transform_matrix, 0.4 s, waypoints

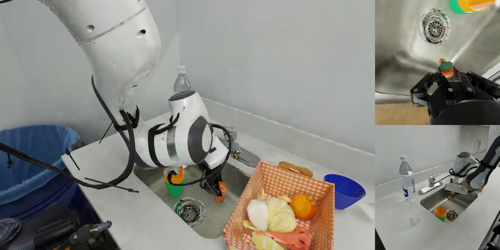R 572 -76 124, 26 -17 -95, 85 51 14, 40. Camera 193 -345 614, 60 64 -49, 72 -69 -3
matrix: -0.459 0.851 0.255 0.572 0.845 0.507 -0.171 -0.076 -0.275 0.137 -0.952 0.124; gripper: 0.040

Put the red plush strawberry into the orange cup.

matrix: -0.573 0.780 0.249 0.542 0.778 0.614 -0.132 -0.020 -0.256 0.118 -0.959 0.194; gripper: 0.000
